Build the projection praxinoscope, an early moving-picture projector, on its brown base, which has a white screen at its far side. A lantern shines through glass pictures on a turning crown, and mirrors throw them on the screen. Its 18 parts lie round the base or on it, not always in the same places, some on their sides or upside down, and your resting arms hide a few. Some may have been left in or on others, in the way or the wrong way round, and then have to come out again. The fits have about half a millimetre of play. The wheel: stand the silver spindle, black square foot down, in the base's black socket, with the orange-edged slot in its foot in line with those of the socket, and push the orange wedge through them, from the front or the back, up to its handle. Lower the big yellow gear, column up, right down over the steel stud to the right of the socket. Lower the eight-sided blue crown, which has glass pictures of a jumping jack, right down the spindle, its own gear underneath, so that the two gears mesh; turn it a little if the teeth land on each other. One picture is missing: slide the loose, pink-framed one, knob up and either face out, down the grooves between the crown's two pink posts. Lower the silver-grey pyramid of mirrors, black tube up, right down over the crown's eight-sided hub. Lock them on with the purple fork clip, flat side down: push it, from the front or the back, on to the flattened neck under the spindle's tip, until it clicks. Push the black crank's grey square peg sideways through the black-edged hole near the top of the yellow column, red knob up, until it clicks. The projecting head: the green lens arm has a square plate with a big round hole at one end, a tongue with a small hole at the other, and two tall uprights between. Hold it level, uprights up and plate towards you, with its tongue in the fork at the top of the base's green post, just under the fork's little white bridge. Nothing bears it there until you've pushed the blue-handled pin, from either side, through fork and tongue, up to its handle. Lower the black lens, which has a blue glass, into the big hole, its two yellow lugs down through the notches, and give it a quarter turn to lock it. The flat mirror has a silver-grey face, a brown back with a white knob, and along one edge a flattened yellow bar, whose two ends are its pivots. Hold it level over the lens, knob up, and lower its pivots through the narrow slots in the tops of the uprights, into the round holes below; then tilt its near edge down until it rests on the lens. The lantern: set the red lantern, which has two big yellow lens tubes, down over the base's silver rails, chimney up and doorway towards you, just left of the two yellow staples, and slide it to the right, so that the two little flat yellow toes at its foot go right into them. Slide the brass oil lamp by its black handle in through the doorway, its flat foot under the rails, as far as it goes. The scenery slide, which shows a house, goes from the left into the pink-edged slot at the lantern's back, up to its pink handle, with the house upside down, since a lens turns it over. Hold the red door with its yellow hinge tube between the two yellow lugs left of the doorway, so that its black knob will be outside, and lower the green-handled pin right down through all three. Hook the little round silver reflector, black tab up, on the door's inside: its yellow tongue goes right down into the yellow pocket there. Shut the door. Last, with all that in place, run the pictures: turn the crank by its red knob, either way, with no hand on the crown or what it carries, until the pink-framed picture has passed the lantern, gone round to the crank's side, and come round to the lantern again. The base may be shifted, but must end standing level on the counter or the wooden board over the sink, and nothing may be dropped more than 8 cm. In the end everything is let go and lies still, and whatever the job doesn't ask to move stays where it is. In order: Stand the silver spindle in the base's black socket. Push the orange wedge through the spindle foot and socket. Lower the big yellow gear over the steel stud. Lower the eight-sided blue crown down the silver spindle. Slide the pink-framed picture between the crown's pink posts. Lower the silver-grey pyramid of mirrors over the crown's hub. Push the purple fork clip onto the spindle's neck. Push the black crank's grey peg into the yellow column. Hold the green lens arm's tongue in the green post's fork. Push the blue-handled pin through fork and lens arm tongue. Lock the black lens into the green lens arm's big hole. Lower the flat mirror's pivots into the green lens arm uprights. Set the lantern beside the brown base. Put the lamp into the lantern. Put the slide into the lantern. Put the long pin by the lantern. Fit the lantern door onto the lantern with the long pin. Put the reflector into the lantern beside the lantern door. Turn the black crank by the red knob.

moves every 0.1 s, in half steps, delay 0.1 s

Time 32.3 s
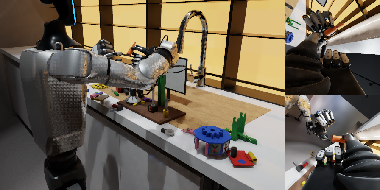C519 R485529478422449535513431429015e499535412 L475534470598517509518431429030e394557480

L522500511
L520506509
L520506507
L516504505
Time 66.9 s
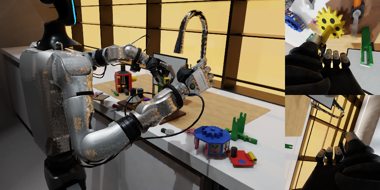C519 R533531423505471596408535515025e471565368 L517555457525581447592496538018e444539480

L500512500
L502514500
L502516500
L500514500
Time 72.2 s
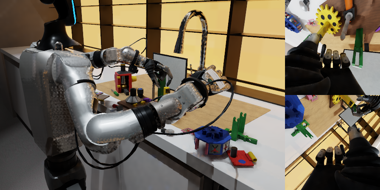C519 R538543414490533594413542476052e478551358 L515557461525581447592496538026e441541482

R521522471458500495500
R521522471458500497500
R521524473458502497500
R521524473456504498500
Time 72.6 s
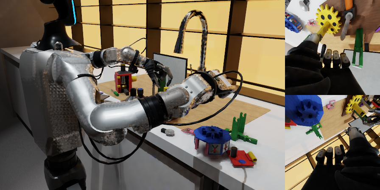C519 R541548410490557581414536464052e481544356 L515557461525581447592496538026e441541482

R521526473456504498500
R523526473456506500500
R523530473458508501500
R521532471458510501500
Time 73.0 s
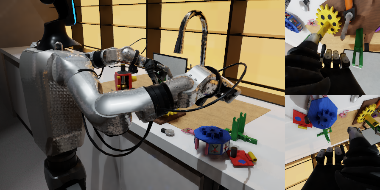C519 R543553406490577563414525456052e484539356 L515557461525581447592496538026e441541482

R521534471460510501500
R519532475464510499500
R517524479472510499500
R513520482478510499500
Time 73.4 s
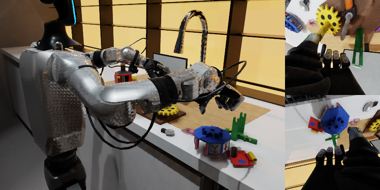C519 R545560402491590544412513454052e485535357 L515557461525581447592496538026e441541482

R512512486482508499500
R512508488486506498500
R512506490488506496500
R512506488488506496500
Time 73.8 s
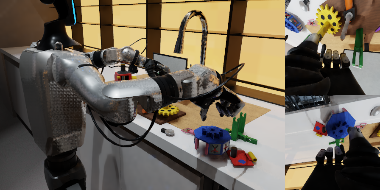C519 R546564401490594534411507455052e486534357 L515557461525581447592496538027e441541482

R512506488488508496500
R512500490490506496500
R510496492494504496500
R510490494496504496500
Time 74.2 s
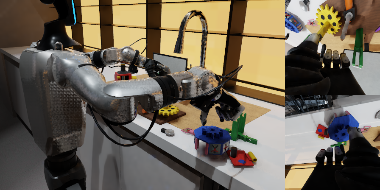C519 R546566399491596528410504456052e487534358 L515557461525581447592496538027e441541482

R510488496
R510488496
R510488494
R508490496
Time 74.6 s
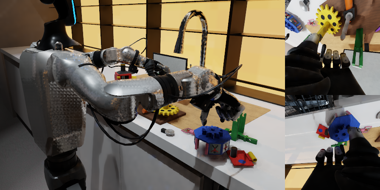C519 R546566399491596526410504456052e487533358 L515557461525581447592496538027e441541482

R508492498
R504494498
R502496498
hold
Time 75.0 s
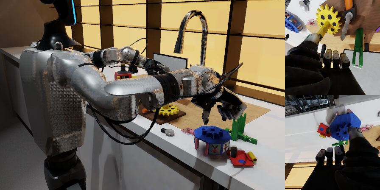C519 R547565399493596527410505457052e487533358 L515557461525581447592496538027e441541482

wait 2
R498516504
R498528506
R498528506
R498526506
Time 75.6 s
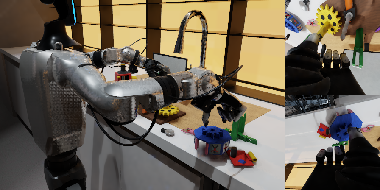C519 R547568399493596527409505458052e487534358 L515557461525581447592496538027e441541482

R498524508
R496520508
R496518508
R496518508
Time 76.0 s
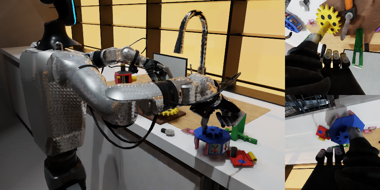C519 R547571400493596527409505458052e487536358 L515557461525581447592496538027e441541482

R496518506
R498516506
R498514506
R498514506
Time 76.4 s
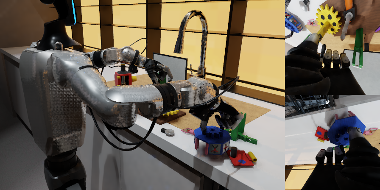C519 R546573400493596526409505458052e487537358 L515557461525581447592496538027e441541482

R498510506
R498508504
R498504504
R498504504500498500460
